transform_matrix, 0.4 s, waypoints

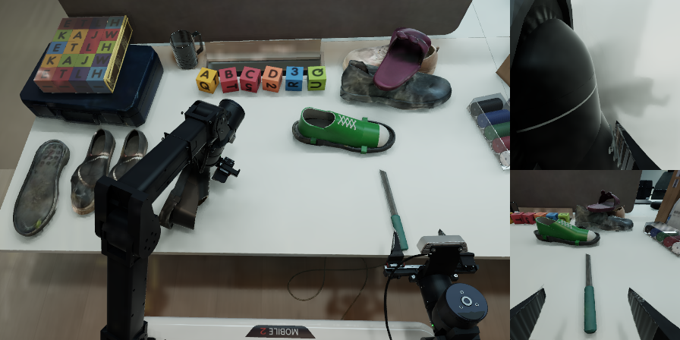R 239 -285 110, 97 5 -24, 5 -100 0, 88. L 414 200 69, 10 35 -93, -34 -87 -37, 63. Camera -1 -4 853, 46 8 -88, 4 -100 -6
right matrix: 0.242 0.051 0.969 0.239 0.016 -0.999 0.048 -0.285 0.970 0.004 -0.243 0.110; gripper: 0.088
left matrix: 0.935 -0.339 0.100 0.414 -0.352 -0.867 0.353 0.200 -0.033 -0.365 -0.930 0.069; gripper: 0.063

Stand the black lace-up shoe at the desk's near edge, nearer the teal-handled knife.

right matrix: 0.242 0.050 0.969 0.239 0.016 -0.999 0.048 -0.285 0.970 0.004 -0.242 0.110
left matrix: 0.935 -0.335 0.114 0.408 -0.353 -0.863 0.362 0.202 -0.023 -0.379 -0.925 0.098; gripper: 0.022
